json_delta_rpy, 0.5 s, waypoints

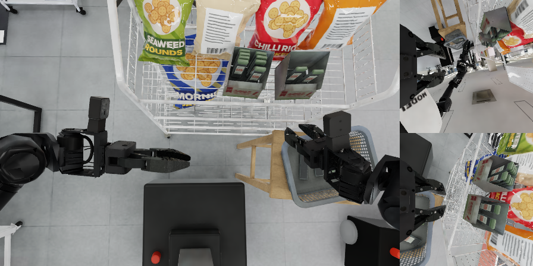R 382 -307 20, 54 7 -84, 23 -97 6, 36. L 293 22 194, -9 -100 1, -28 4 96, 43. Camera 300 6 697, 11 -3 -99, -2 -100 3

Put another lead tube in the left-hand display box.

{"right": {"position": {"x": -84.2, "y": -133.8, "z": -81.5}, "rotation": {"roll": -4.8, "pitch": 31.2, "yaw": -11.5}, "grip": 0.37}, "left": {"position": {"x": 0.0, "y": -0.1, "z": 0.0}}}
